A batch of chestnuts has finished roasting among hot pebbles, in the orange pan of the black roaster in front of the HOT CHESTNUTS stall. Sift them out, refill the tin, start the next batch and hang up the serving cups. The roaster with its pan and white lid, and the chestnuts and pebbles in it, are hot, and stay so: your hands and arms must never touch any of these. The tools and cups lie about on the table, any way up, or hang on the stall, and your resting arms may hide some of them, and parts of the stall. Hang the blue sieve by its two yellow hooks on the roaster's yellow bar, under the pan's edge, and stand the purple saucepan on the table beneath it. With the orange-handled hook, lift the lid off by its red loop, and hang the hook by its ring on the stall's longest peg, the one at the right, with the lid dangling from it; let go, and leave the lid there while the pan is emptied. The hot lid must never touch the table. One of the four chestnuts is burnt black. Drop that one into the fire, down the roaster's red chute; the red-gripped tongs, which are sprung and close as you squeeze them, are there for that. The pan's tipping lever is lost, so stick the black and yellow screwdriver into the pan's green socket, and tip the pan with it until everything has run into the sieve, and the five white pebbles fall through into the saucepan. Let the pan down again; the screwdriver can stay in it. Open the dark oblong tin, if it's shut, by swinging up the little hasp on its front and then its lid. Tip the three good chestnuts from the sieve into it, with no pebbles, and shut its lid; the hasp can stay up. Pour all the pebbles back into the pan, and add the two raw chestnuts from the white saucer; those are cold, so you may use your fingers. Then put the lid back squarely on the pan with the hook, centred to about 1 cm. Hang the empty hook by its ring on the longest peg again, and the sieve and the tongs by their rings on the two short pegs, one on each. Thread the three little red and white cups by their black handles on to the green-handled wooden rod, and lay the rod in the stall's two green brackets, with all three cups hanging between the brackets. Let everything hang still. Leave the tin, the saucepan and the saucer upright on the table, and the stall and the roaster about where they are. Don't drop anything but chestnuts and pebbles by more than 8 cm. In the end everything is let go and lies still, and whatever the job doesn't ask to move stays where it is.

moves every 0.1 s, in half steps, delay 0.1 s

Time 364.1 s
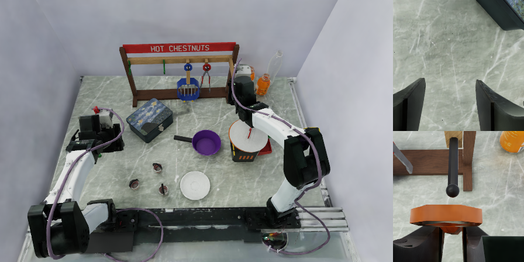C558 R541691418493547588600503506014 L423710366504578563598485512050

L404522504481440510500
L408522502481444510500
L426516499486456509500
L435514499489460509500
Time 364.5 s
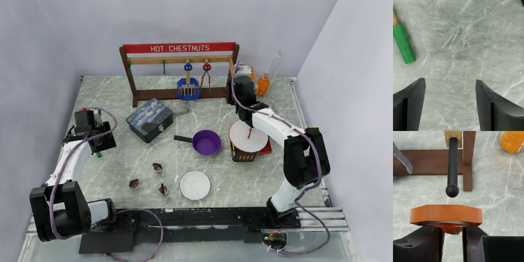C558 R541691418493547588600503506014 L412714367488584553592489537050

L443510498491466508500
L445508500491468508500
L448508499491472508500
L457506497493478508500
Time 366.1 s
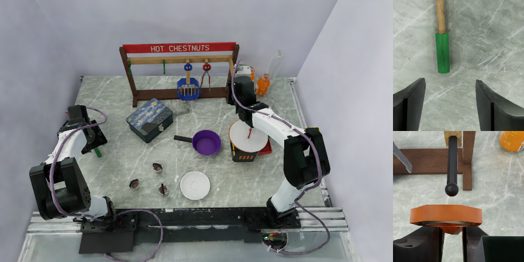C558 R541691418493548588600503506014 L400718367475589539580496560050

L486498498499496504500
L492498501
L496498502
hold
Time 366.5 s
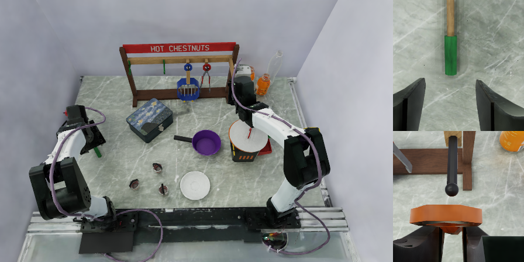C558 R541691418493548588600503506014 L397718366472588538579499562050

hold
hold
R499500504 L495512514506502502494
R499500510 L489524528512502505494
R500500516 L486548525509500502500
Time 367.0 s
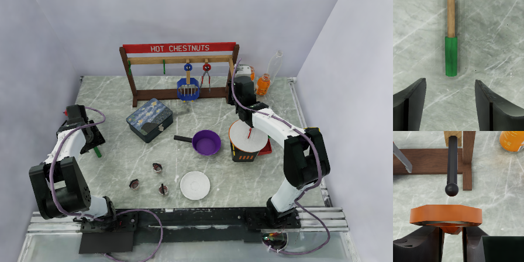C558 R541691418493548588600503506014 L397718367472588538579499562046

R501500520 L487570512504500501500
R499502526502498501490 L493572499
R495508527 L497562497
R494514532 L500544500500504500500
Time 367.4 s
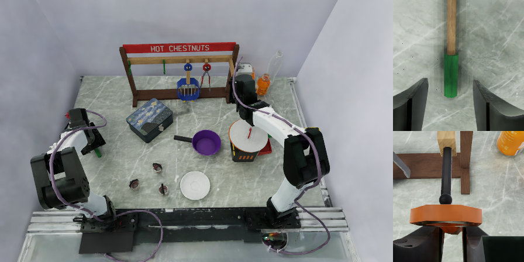C558 R542690419494547588600503505014 L395727369471588538578498563044

R490514536 L501538498
R490512539 L502532494
R490512539 L504526490
R490512539 L504518490
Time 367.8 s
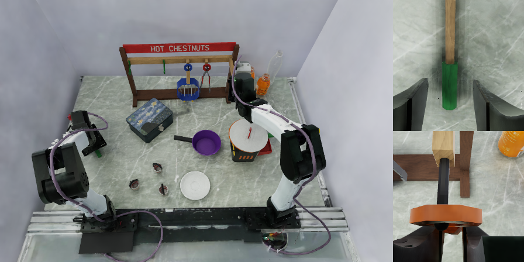C558 R542693423494549587600503506014 L395730370471588539578498563044

R490512539 L504516490
R491506532 L506516487498504499460
R493502523 L508514488497504497460
R496500517 L505506494498502499469
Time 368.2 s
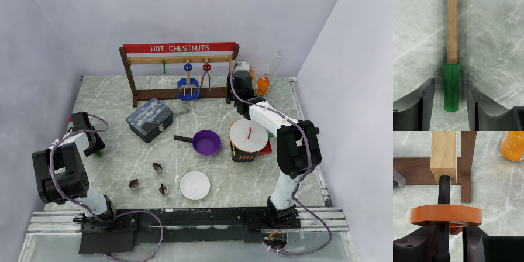C558 R542694426493549587600503506014 L395732369471588538578499563023

R497500516 L504504498498502499486
R495500514 L504502498498500499486
R495500514 L504502498498500499486
R497500513 L504504498
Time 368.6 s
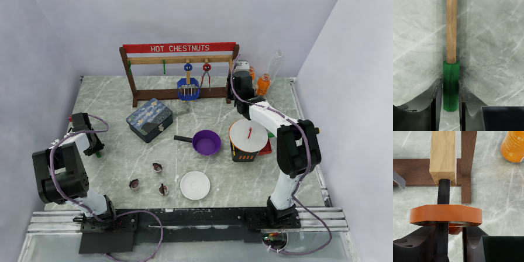C558 R542694427493548587600503506014 L395732369471587539578499562015

R495498509 L503502497
R498498506 L504504493
L505506488494500498490
L506498487494500498490
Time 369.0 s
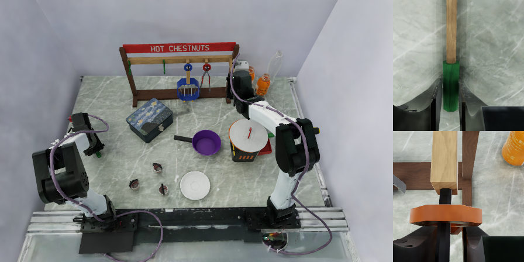C558 R541695428493547588600504506014 L395732369471587539578499562015

L507490482493500496490
L507476482493500496490
L507466482493500496490
L507462485493500496490
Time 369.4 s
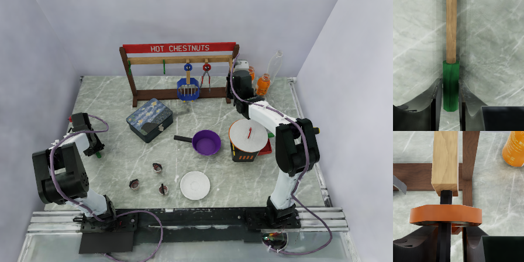C558 R541694428492547588600504507014 L395732368471588537578499562015

L501456498498500499490
L498452509
L495452514506500502490
L493448520509500502490
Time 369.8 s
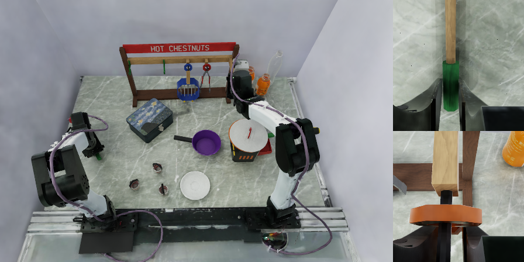C558 R541694429492547588600504507014 L396730365473590533578501562015

L492446525512500505490
L492446527513500503490
L492448525513500503490
L493454523510500504490
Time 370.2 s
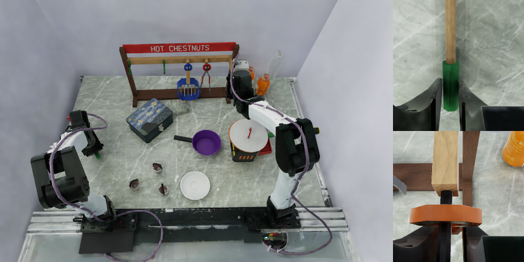C558 R541694429492547588600504507014 L396728366473590534579501562015

L493458520510500504490
L493462520510500504490
L493462520510500504490
L493462520510500504490
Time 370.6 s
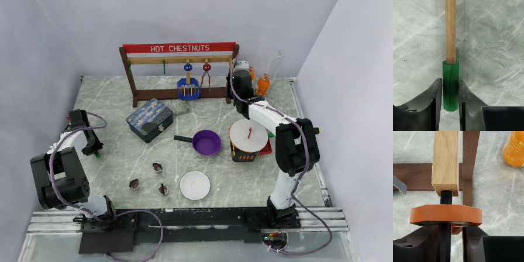C558 R541694429492547588600504507014 L396727366472590534579500562015

L493462520510500504490
L494466519509500502490
L495478512
L500494503
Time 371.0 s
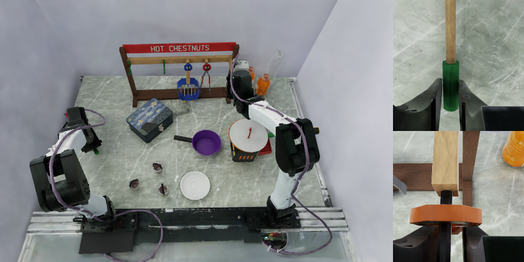C558 R541694429492547588600504507014 L395722369471587539579499562015

L501504496
L501506496
L501504498
L500504500
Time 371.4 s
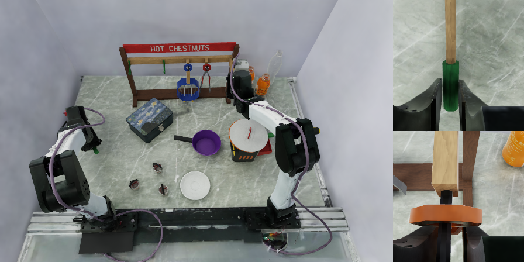C558 R541694429492547588600504507014 L395722369471588538579499562015

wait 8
R501502498497500500527 L502496494496508505490
R503502497497502500527 L505490488494516510490
R503498481497502500525 L513476488491526516490
R505496464 L520462486493534520490
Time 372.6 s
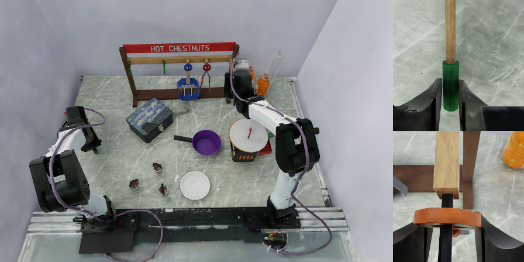C558 R541694429492547588600504507039 L395722368472588538580500559015

R508492446494502498500 L528442490496542526490
R511484430494502498500 L528426492498546530490
R505470415497500497526 L528422492498548533490
R496462407498498499526 L528424492497550534490
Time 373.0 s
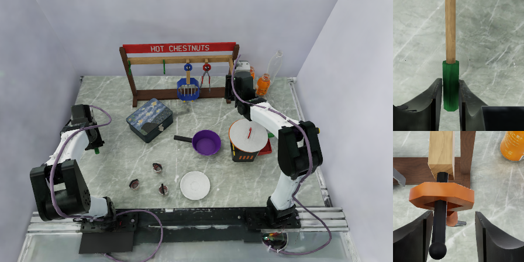C558 R542693424493548587600503507043 L400716368472586542590509542015

R478480407495492496519 L528428490495550536490
R467502413492488493500 L527428487495550536490
R453526417488484489500 L523430488497548534490
R447542414486480485500 L520432489496544531490
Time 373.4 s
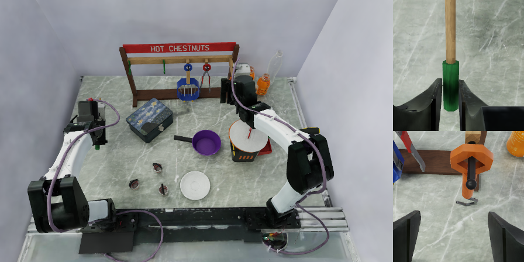C558 R536687412487547587599503514066 L407704368473582550596523515015

R457538425486482485500 L515444489498536527490
R455530427490482484500 L514450491496532526490
R455522429493480483500 L515454489497530524490
R448526423493478483500 L516450490497532524490
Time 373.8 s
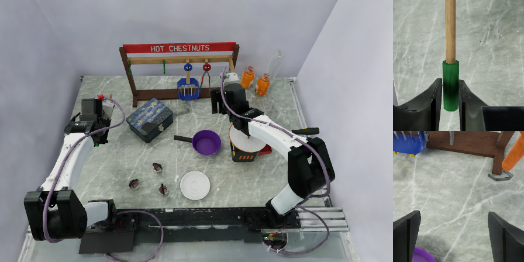C558 R528691404480552583597499524066 L411698368474580553595531500015

R463524436492484485500 L511456494500524521490
R466526439492484485500 L511454494501524520490
R466528436493484483500 L511454494501524520490
R454530428493480483500 L515450492500528521490
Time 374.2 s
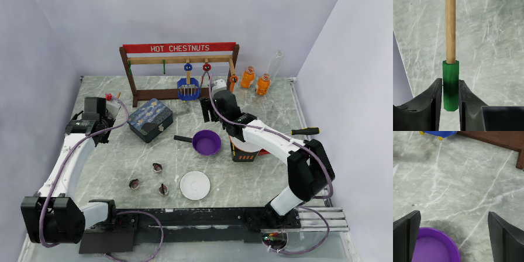C558 R518693396473555579594496534066 L414693368475579556591538486015

R464530434493482483500 L512456495503522518490
R469532436492482485500 L512456495503522518490
R471536435490482484500 L512456495503522518490
R459540425490478484500 L517450496503526518490
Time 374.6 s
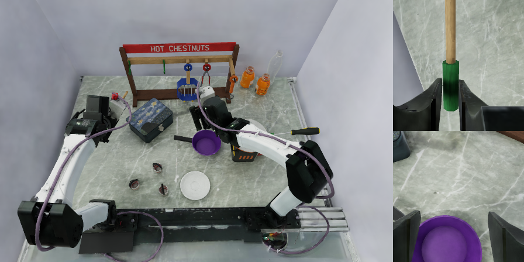C558 R509695388467557575589493545066 L417689368477578559586544475015

R467538431490482484500 L514454496505522515490
R467542431490482484500 L511454496507518514490
R471546433489482482500 L514458496507516514490
R470548434488482484500 L514460499506514511490
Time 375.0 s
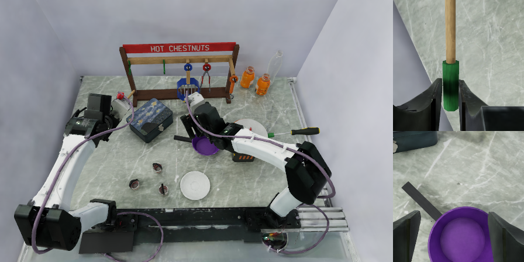C558 R501697379461560570583491555066 L420684368480576562581549467015

R467552429487480481500 L510468498506510508490
R467552431487478481500 L501476496505504507490
R458546426489476480500 L497482495503502505490
R451538423490472481500 L498484496505502504490
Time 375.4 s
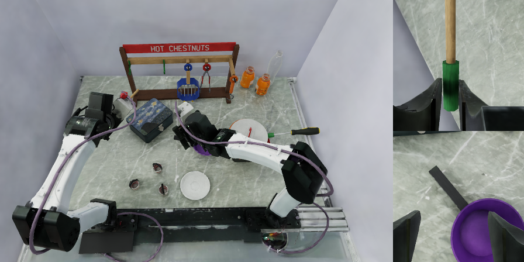C558 R494702370457565563576489564066 L422681369481575563578551463015

R451528431493474483500 L500484497506502505490
R449522431496472486500 L500484497506500505490
R449520434498472485500 L498486499505500504490
R441520430498470485500 L498490499
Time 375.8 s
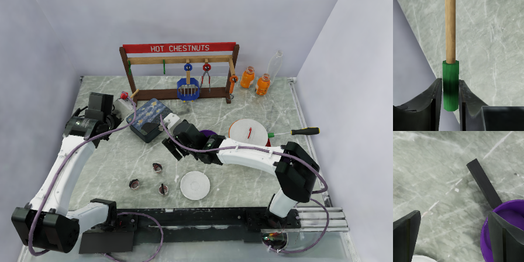C558 R485705360453569555566486574066 L422680368481574564577552463015

R458518445499476486500 L497496500
R459518443498476487500
R461520442498476487500
R444520433496472486500
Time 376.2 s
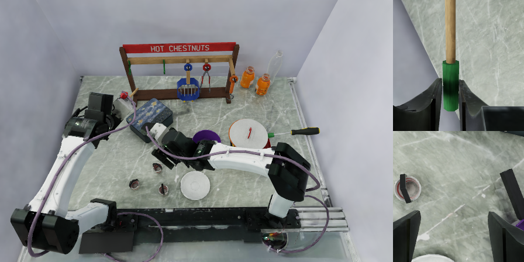C558 R476706352449571549556484581066 L422679368480573565576553464015

R455520439498476487500
R456524438495476488500
R460526439492478488500
R449526431489474488500
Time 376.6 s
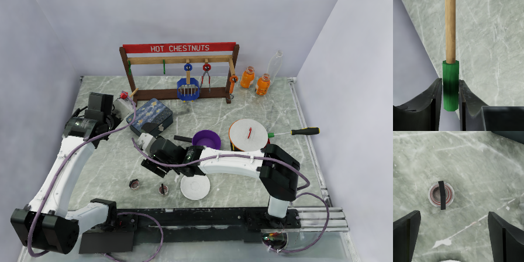C558 R467708343445572542545484588066 L422679368480573565576553464015

R459524438489478491500
R459528438487478491500
R461528442484482491500
R454526444482482493500
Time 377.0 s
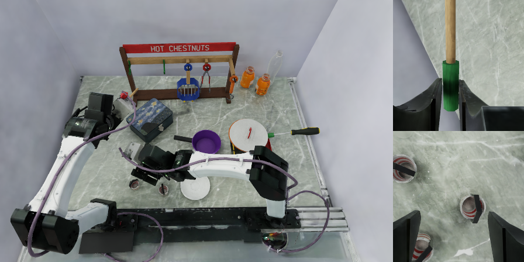C558 R459710335442575533535487593066 L422679368480573565576553464015

R470524452485486493500
R481526455482488493500
R487524460480492493500
R482520463480494493500
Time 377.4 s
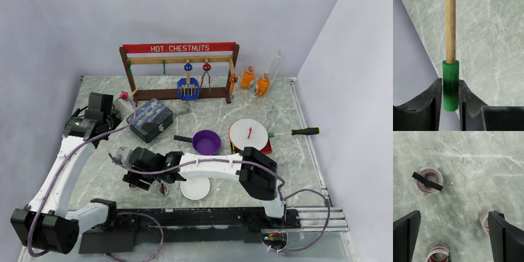C558 R452712330441577524528492596066 L422679368480573565576553464015

R488520465482496493500
R492520469484496494500
R495520472485498493500
R493516478487498494500
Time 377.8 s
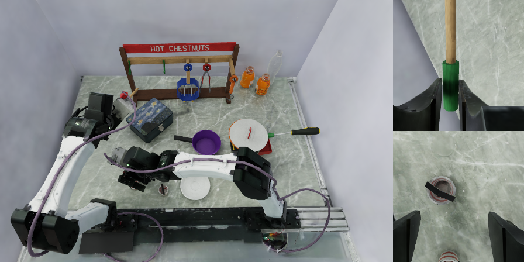C558 R448712328440578518527498596066 L422679368480573565576553464015

R491514479488498495500
R493516481488498495500
R495516482490498494500
R499514483491500495500
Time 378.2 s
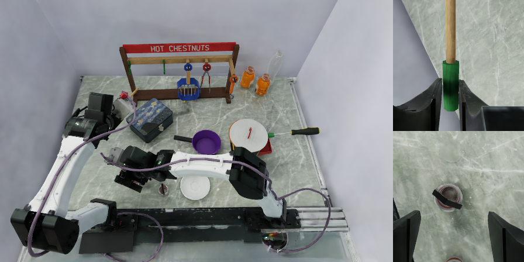C558 R445713327440578515525501597066 L422679368480573565576553464015

R503514484492500493500
R510514485494500495500
R510512485495500493500
R510514485495500493500
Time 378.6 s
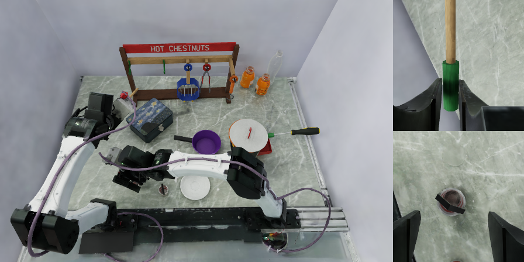C558 R444713327440578514525502597066 L422679368480573565576553464015

R511514488495500493500
R509512487497500495500
R506510490
R504506493
